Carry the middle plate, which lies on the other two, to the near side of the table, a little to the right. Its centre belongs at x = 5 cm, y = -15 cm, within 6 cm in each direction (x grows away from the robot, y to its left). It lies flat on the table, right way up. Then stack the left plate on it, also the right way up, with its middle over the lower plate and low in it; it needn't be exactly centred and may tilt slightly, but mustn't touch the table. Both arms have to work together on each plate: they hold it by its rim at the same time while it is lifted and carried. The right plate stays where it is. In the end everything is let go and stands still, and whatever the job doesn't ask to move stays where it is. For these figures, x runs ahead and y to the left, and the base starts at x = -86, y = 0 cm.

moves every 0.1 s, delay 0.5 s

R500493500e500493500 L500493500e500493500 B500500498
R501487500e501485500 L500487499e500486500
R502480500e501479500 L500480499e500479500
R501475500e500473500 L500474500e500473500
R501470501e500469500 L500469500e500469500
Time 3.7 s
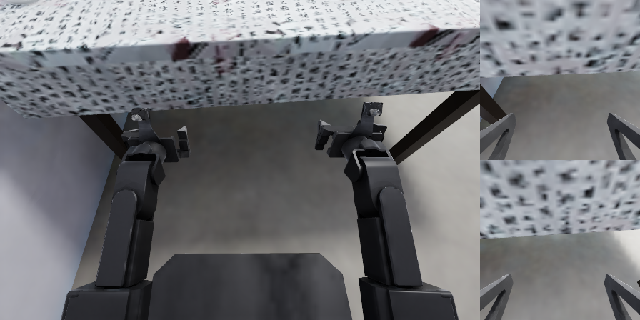C560 R565606340498532595600502502099e576608219 L454611337501537593600497500099e443608217

R501467500e501465501 L500466500e500465500
R501462501e501461500 L500461500e500461499
R500459501e499457500 L500458500e500457499
R500459501e499453499 L500457501e500453499
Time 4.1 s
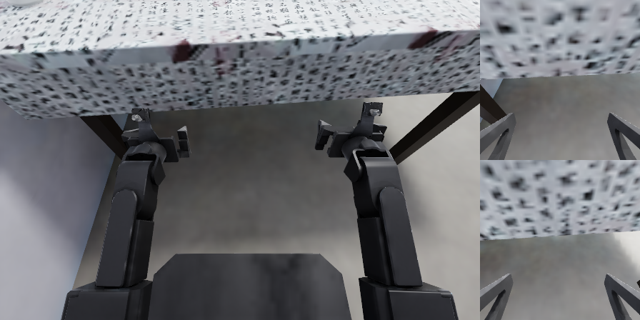C560 R565606340498532595600502502099e576608219 L454611337501537593600497500099e443608217

R500457502e499450499 L499457502e500449499
R500456503e499446499 L499456503e500445499
R500455504e499442499 L499454504e501441499
R500454505e499438498 L500452505e502438499
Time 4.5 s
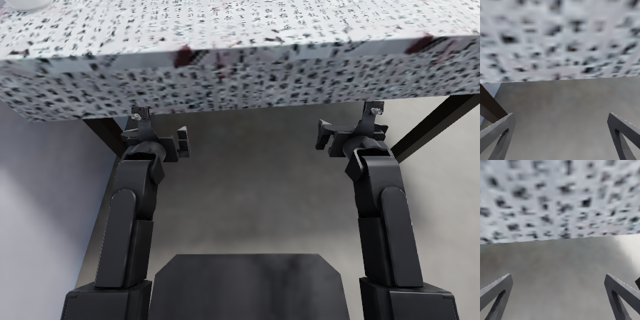C560 R565605339498534594600502501099e576608219 L454610337501539592600497500099e443608217

R500455504e499433497 L500451506e502434499
R499462504e498437495 L500456507503501500500e502437499
R499469504e497440493 L501462507503501501500e503440498
R499469503e496436493 L500461507e504436497
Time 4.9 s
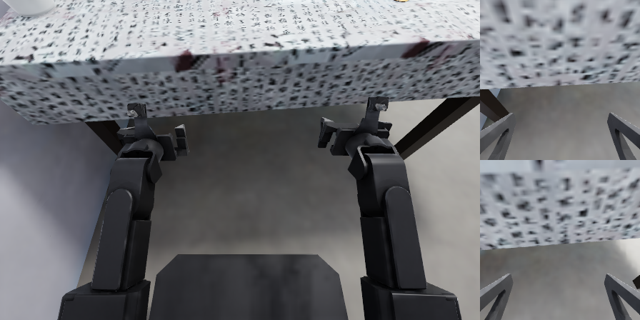C560 R565602339499534594600502501099e576608220 L453607336500540592600497501099e442608217

R500472503e496439493 L501465506e504439497
R499468503e496435493 L501460507e504435497
R500471503e496438493 L501464506e504438497
R499466503e496434493 L501459507503500500500e504434497
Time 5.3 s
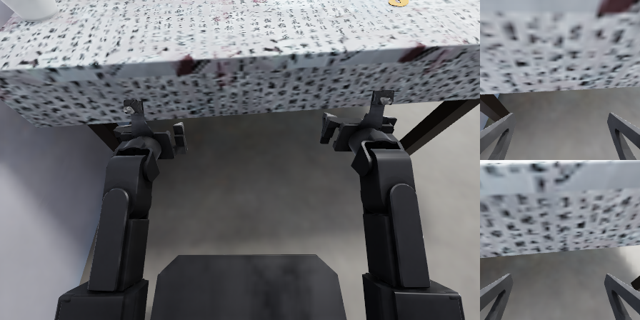C560 R565598339499533594600502501099e577608221 L453605336501540592600496501099e442608218

R500470503e496437493 L501462507e504437497
R499472504e496440493 L502465507503501501500e504440497
R500469503e496436493 L502462507e504436497
R500472503e496439493 L501466506e504439497
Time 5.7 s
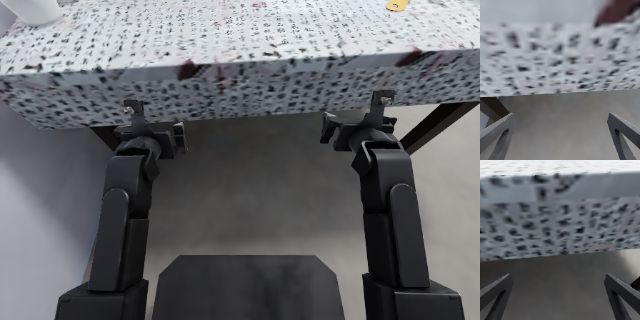C560 R565598339499533594600502501099e577608221 L453605336501540592600496501099e442608218

R500468503e496435493 L501461506e504435497
R500471503e496438493 L501465506e504438497
R500466503e496434493 L501460506e504434497
R500470503e496437493 L501464506e504437497
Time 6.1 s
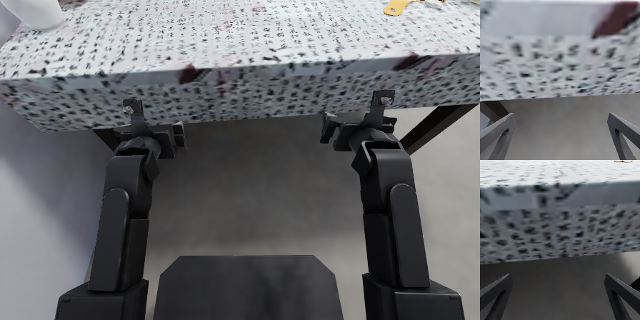C560 R565598339499533594600502501099e577608221 L453605336500539592600496501099e442608218

R500472504e496440493 L501466507e504440497
R500469503e496436493 L501463507e504436497
R500472503e496439493 L501466506e504439497
R500467503e496435493 L501461506e504435497
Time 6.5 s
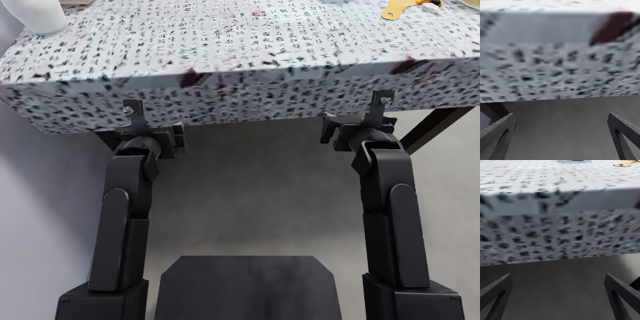C560 R565598339499533594600502501099e577608221 L453605336500540592600496501099e442608218

R500471503e496438493 L501464506e504438497
R500466503e496434493 L501461506e504434497
R500470503e496437493 L501464506e504437497
R500473504e496440493 L501467507e504440497
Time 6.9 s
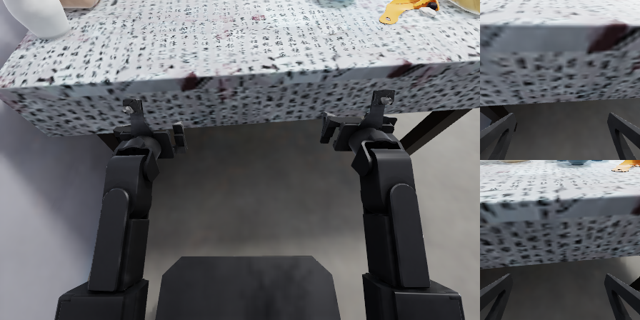C560 R565598339499533594600502501099e577608221 L453604336500539592600496501099e442608218

R500469503e496436493 L501463506e504436497
R500472503e496439493 L501466506e504439497
R500468503e496435493 L501462506e504435497
R500471503e496438493 L501465506e504438497
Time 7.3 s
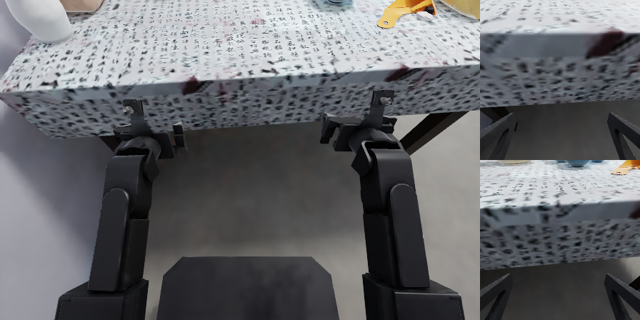C560 R565599339499534594600502501099e577608221 L453605336500540592600496501099e442608218

R500467503e496434493 L501461506e504434497
R500470503e496437493 L501464506e504437497
R500473503e496440493 L501467507e504440497
R500469503e496436493 L501463506e504436497
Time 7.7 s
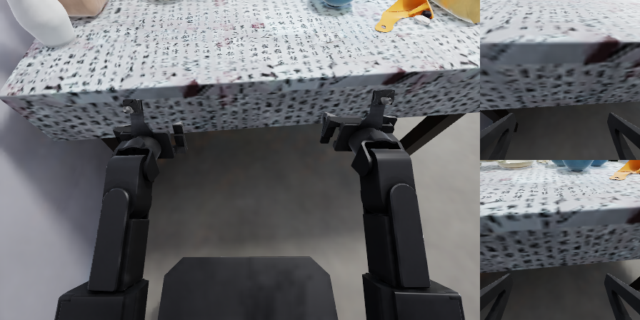C560 R565598339499533594600502501099e577608221 L453605336500539592600496501099e442608218

R500472503e496439493 L501466506e504439497
R500468503e496435493 L501461506e504435497
R500471503e496438493 L501465506e504438497
R500466503e496434493 L501461507e504434497
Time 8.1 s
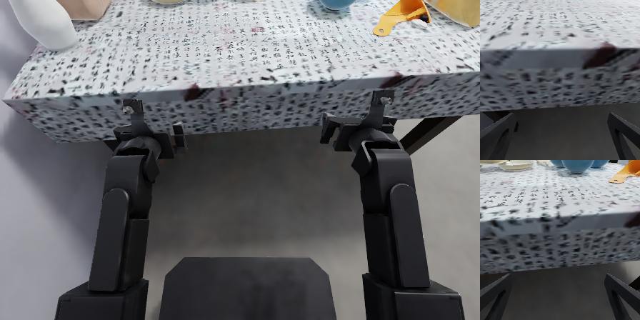C560 R565598339499533594600502501099e577608221 L453605336500539592600496501099e442608218

R500470503e496437493 L501464506e504437497
R500473504e496440493 L501467507e504440497
R500469503e496436493 L501463506e504436497
R500472503e496439493 L501466506e504439497
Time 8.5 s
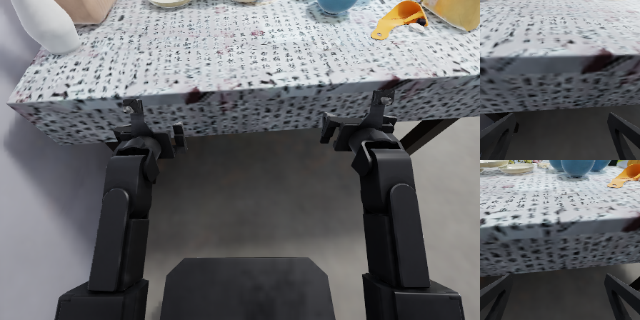C560 R565598339499533594600502501099e577608221 L453605336500539592600496501099e442608218

R500468503e496435493 L501462506e504435497
R500471503e496438493 L501465506e504438497
R500467503e496434493 L501461506e504434497
R500470503e496437493 L501465506e504437497
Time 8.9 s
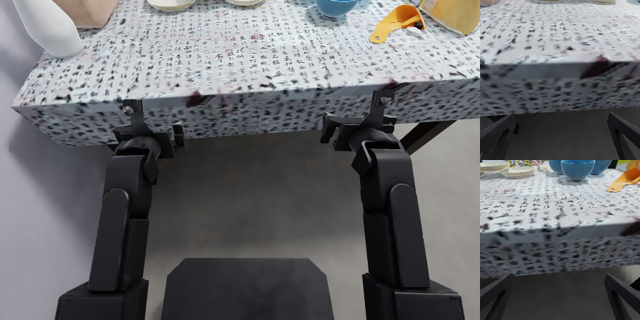C560 R565598339499533594600502501099e577608221 L453604336500539592600496501099e442608218

R500473504e496440493 L501467507e504440497
R500469503e496436493 L501463506e504436497
R500472503e496439493 L501466506e504439497
R500467503e496435493 L501462506e504435497
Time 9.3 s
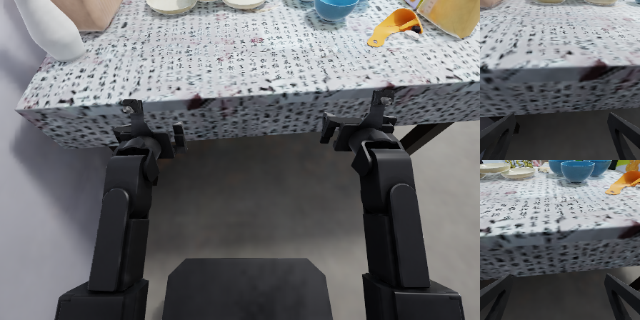C560 R565598339499533594600502501099e577608221 L453605336500539592600496501099e442608218

R500471503e496438493 L501465506e504438497
R500467503e496434493 L501461506e504434497
R500470503e496437493 L501464506e504437497
R500473504e496440493 L501467507e504440497
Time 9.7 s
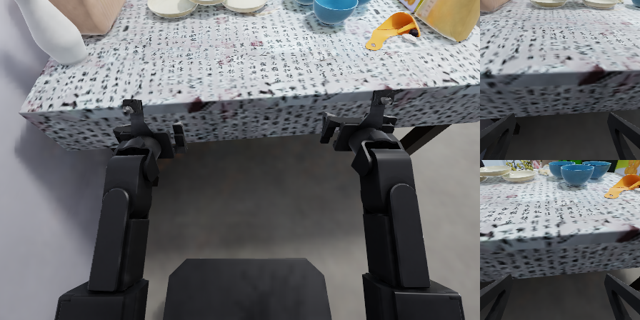C560 R565598339499533594600502501099e577608221 L453604336500539592600496501099e442608218

R500469503e496436493 L501463506e504436497
R500472503e496439493 L500466506e504439497
R500467503e496435493 L501462506e504435497
R500471503e496438493 L500465506e504438497
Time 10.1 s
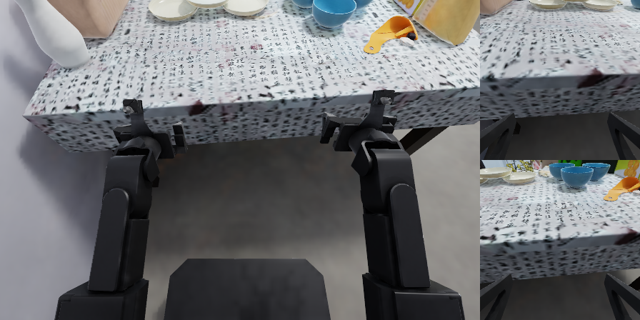C560 R565598339499533594600502501099e577608221 L453605336500540592600496501099e442608218

R500467503e496434493 L501461506e504434497
R500470503e496437493 L501465506e504437497
R500473504e496440493 L501467507e504440497
R500469503e496436493 L501463506e504436497
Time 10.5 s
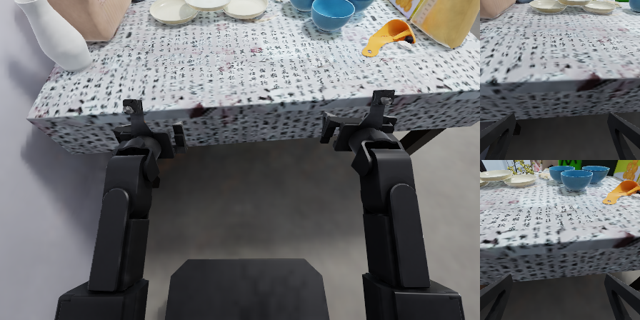C560 R565598339499533594600502501099e577608221 L453605336500539592600496501099e442608218

R500472503e496439493 L500466506e504439497
R500474503e496441493 L501468506e504441497
R500477503e496444493 L500471506e504444497
R500481502e496447493 L500475505e504447497
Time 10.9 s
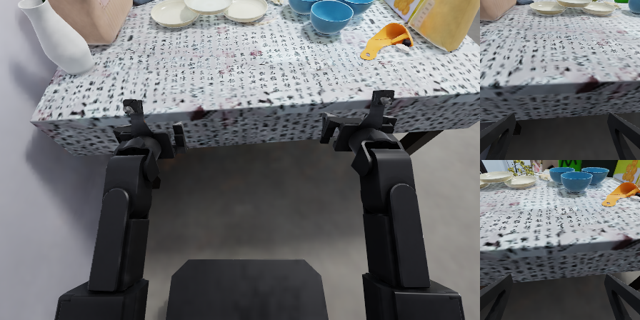C560 R565598339499533594600502501099e577608221 L453605336500539592600496501099e442608218

R500483502e496450493 L500477505e504450497
R500484501e496453494 L500479504e504453497
R500483501e496456494 L501478504e504456497
R500483500e497459494 L501479503e504459497
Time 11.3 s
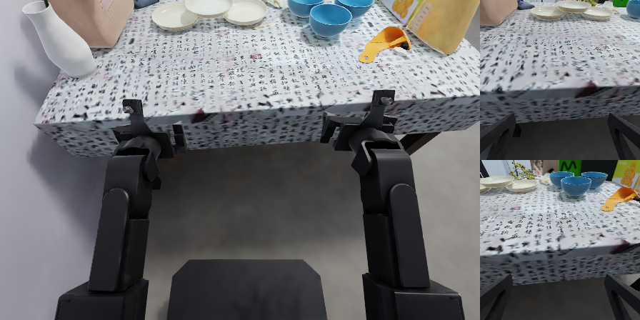C560 R565598339499532595600502501099e577608221 L453604336500538592600496501099e442608218

R500483500e497462494 L500480502e503462497
R500484499e497465494 L500481502e503465497
R500485498e497468494 L501482501e503468497
R500486498e498470494 L502483500e503471497
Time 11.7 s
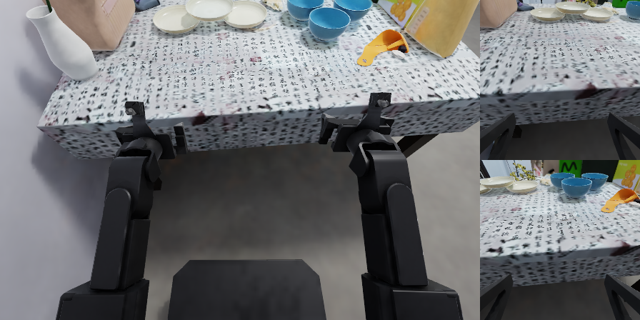C560 R565600340498532595600502501099e577608221 L453606337500538592600497501099e442608218

R500486499e498473496 L502483500e503474498
R500484500e498477498 L501484499e502477497
R500483500e498480499 L501485498e501479498
R500484500e498483499 L500486498e501482498
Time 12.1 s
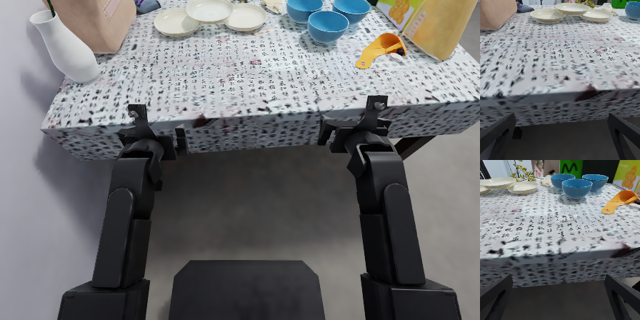C560 R565603340498532595600502502099e577608221 L453609337501538593600497501099e442608218

R500487500e498486499 L500489498e501485498
R500490500e498489499 L500492498e501488498
R500493500 L500495498
R500496499 L500498498
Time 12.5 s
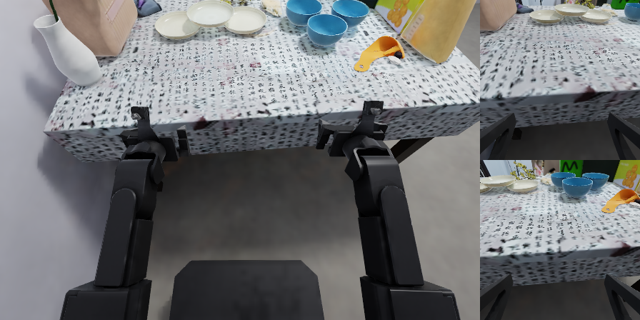C560 R565606340498533594600501502099e577608220 L453610338501538593600497500099e442608218

hold
L500502498
L500502498
L500502498
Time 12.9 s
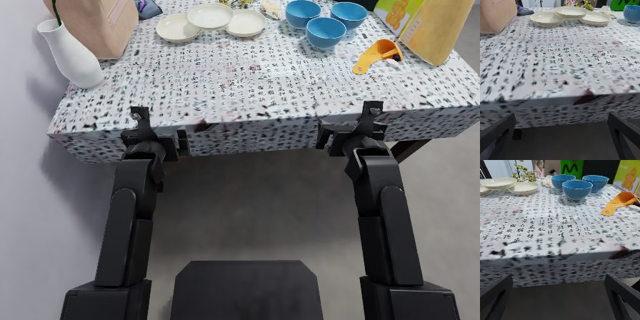C560 R565606340498532595600501502099e577609220 L453610338501537593600497500099e442609218

L499502498
L499502498
L499502499
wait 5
R499499504498500501500 L505498503498501499500
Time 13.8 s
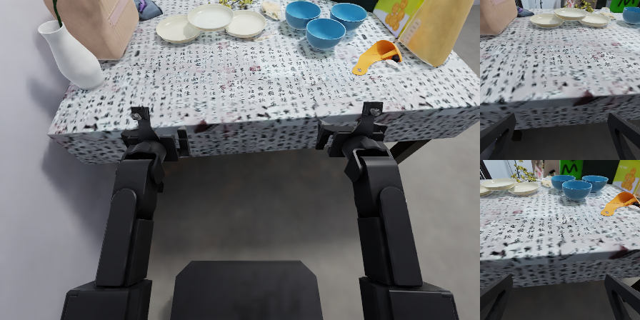C560 R565606340498533595600502502099e576608219 L454610338501537593600497500099e443608218

R499499507496500502500 L509497507496501498500
R497496515494499505486 L520494516494503496486
R496492523492499507486 L528487527492504494486
R495488531490499508480 L537479538492505493480
R493489533488499510488 L542480541491506492488
R494491534488499510483 L544484540489507491483
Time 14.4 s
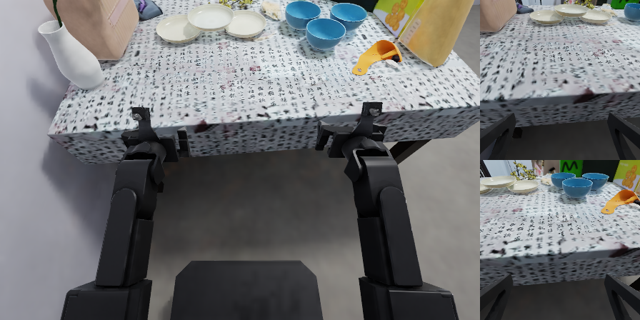C560 R565607339498535594600502502099e576608220 L454612337501540591600497500099e443609219

R494493533487499510490 L542486539488506492490e511487561
R495496532486499509485 L542487539488506492486e509483561
R494495533487499510491 L543488539487507493492
R494496533487499510488 L542490538487506493488
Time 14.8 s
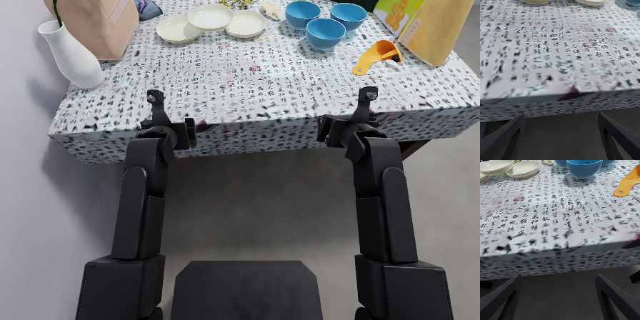C560 R563608345492551586599512502075e575608230 L463612345509555583599488497075e447609231

R494497532486499510493 L543490538487506492493
R494498529487499509492 L537493533488506494492e505471552
R495497527489499507500 L531493530490505495500e500470547
R496498519492499505500e508483527 L519495522493504500500
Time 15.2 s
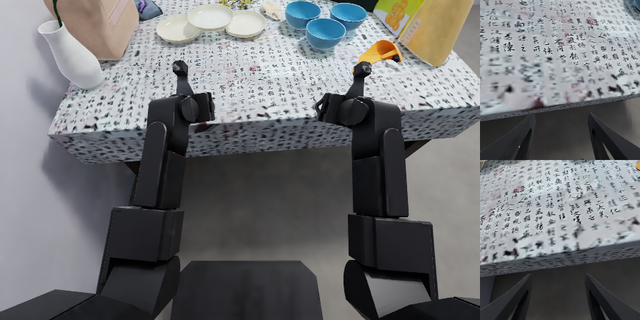C560 R560609356483566573597525500054e573606248 L478611358523568569596475494054e453605252

R497497515495500504500e510486519 L509496517495502500500
R501497508 L506494510
R505494506 L505491507e495491510
R506491505 L503487506e495493508
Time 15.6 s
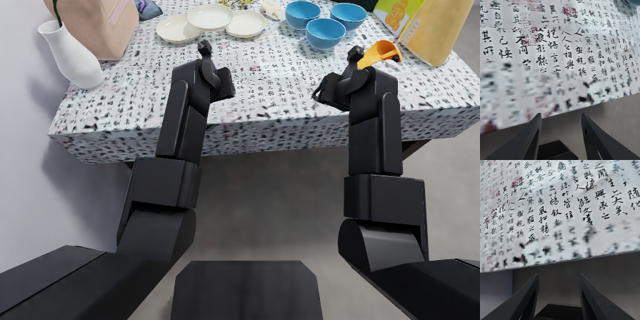C560 R558610366473577558593536495041e572601263 L495610370537576554592461492042e458597270

R504491505 L499487507503501502500
R504491505 L494487509
R504491506 L494487509
R504492505 L494490507
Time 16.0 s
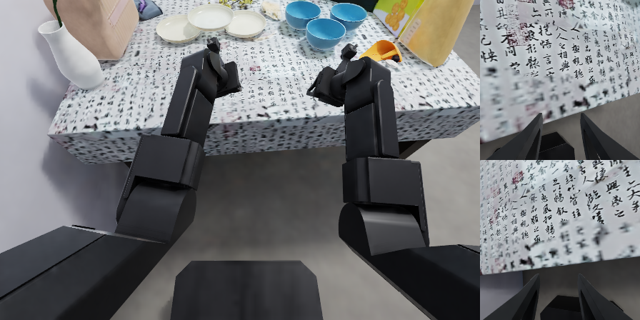C560 R555611369468579552591542492040e573598269 L498612373540579546591458494040e459592278

R502496502 L496495503
hold
L500498500
hold
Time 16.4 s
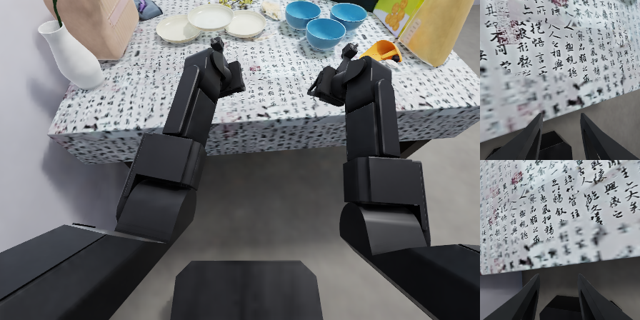C560 R555611369469579553591541492040e573597269 L500610374541579546590458492040e459591278

hold
hold
B505499502
B510498504
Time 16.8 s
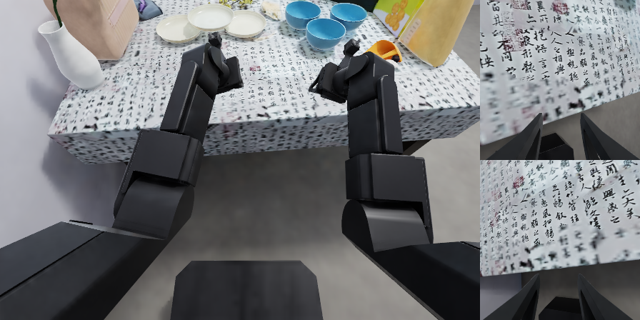C560 R556609370469579553591541493040e574596270 L499609375540579547591459492040e458591280

B515497505
B518496505
B520496506
B520495507
B520495507
B520495507
B520495507
B520495506
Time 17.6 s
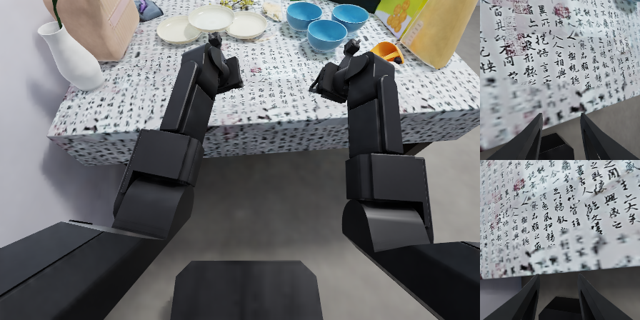C560 R556609370469579553591541493040e574596270 L499609375540579547591459492040e457591279

B520495506
B520495507
B520495507
B520495507
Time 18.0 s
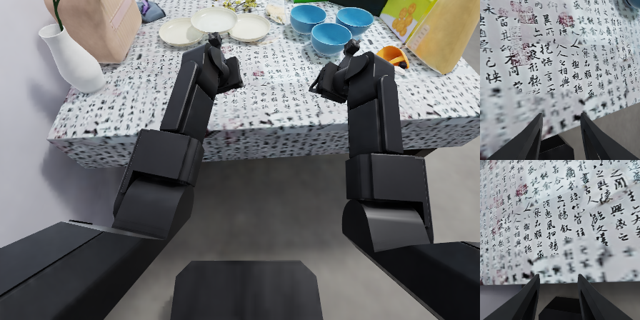C560 R556609370469579553591541493040e574596270 L499609375540579547591459492040e458591280

B520495507
B520495506
B520495506
B520495506
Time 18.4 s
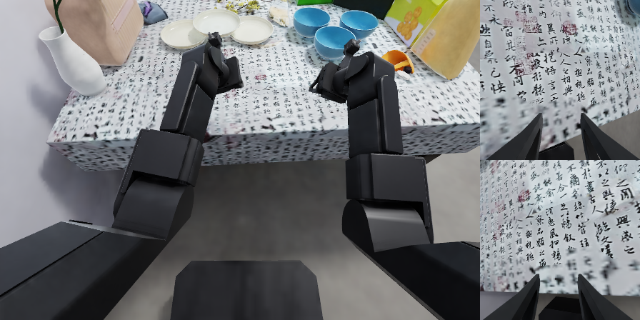C560 R556609370469579553591541493040e574596270 L499609375540579547591459492040e458591280

B520495507
B520495507
B520495507
B520495507
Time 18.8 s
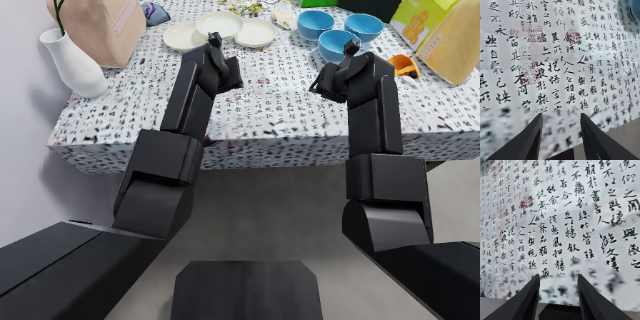C560 R556609370469579553591541493040e574596270 L499609375540579547591459492040e457591279

B520495507
B519495506
B519495506
B519495506
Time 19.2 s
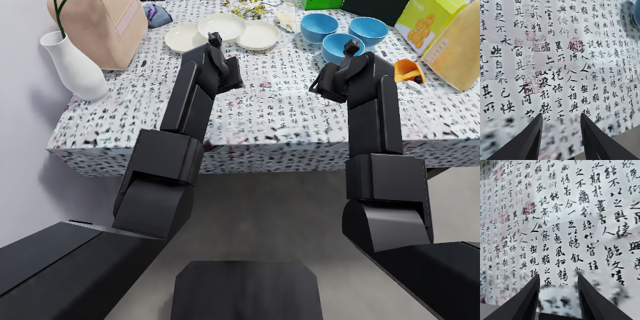C560 R556609370469579553591541493040e574596270 L499609375540579547591459492040e458591280

B520495507
B520495507
B520495507
B520495507
